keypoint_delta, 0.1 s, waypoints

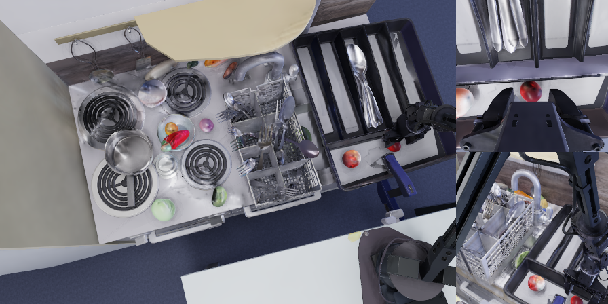R 395 949 222, 1 100 -9, 98 0 18, 45. Camera 995, 0 98 20, 100 0 0

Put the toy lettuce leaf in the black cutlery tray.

R489467494494500504506500506
